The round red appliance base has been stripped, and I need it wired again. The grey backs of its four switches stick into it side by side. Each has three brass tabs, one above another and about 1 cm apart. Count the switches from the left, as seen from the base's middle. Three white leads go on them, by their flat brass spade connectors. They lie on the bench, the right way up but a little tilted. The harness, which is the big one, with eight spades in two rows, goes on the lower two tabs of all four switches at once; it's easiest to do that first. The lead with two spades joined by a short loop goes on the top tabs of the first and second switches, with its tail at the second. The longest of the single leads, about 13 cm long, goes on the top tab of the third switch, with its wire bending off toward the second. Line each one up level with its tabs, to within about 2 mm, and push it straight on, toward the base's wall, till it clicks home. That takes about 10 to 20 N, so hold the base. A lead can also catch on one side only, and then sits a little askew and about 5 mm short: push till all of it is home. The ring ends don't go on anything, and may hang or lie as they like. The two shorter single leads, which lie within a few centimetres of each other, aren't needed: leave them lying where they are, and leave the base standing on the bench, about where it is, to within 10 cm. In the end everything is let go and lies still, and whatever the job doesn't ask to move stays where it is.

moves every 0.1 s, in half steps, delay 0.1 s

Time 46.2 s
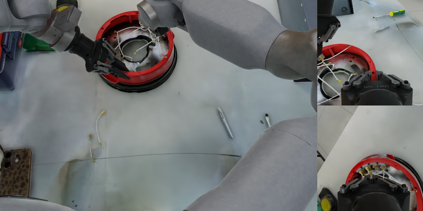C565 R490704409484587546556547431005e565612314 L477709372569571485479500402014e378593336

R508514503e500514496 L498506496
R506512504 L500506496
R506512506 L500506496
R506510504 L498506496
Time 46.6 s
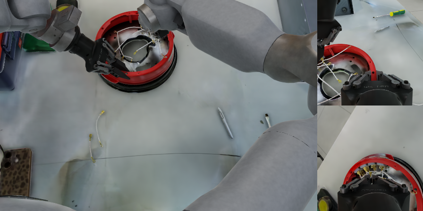C565 R490706409484587546555547431005e564614314 L477709372569571485479500402014e378593336

R506506504 L498506496
R506502504 L500506496
R506502504 L500506496
R506502504 L498506496
R506500504 L498506496
R504500502 L500506496
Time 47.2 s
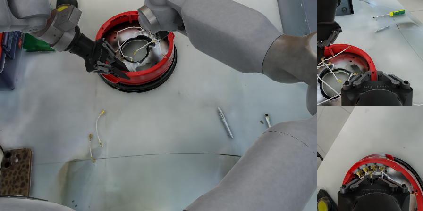C565 R491707410484587546555547431005e564614313 L477709372569571485479500402014e378593336

L500506496
L498506496
L498506496
R506504500500502502496 L500506496
R508510499 L500506496
R508508499 L498506496
R506504502 L498506496
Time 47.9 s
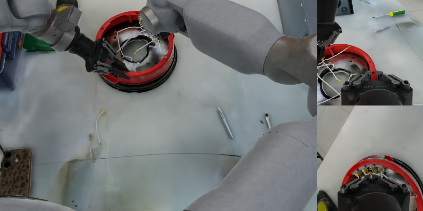C565 R492708410484587546555547431005e564615313 L477709372569571485479500402014e378593336

R504500504 L500506496
R504500504 L500506496
R504500504 L498506496
R504500504 L498506496
